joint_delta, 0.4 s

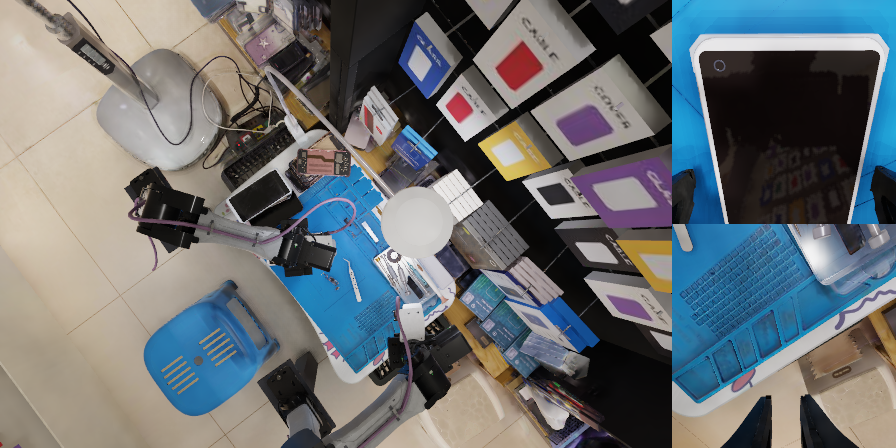R joints -1 98 78 -69 -4 -61, 315 -304 144, 4 7 -100, 86 -51 0, 14. L joints -52 117 75 -47 0 -22, 227 18 25, 2 -2 -100, -49 -87 1, 88. Camera 306 -35 1195, 3 4 -100, 82 -58 0

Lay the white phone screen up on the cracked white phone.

R500500500500500500499 L494514491499499494489
